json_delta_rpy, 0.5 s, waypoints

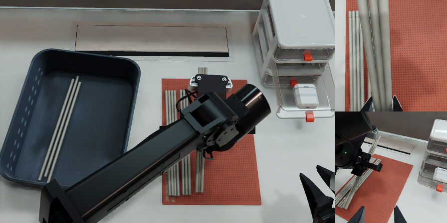R 247 -263 220, 85 40 -33, 42 -91 -1, 27. L 396 -109 89, 49 2 -87, -1 -100 -3, 17. Camera 4 0 861, 49 -5 -87, -2 -100 5

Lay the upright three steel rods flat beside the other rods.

{"right": {"position": {"x": 0.6, "y": -0.6, "z": -0.3}, "rotation": {"roll": -0.1, "pitch": 0.0, "yaw": -0.3}, "grip": 0.32}, "left": {"position": {"x": 9.6, "y": -1.9, "z": -36.3}, "rotation": {"roll": 0.0, "pitch": 0.1, "yaw": -0.2}, "grip": 0.00}}
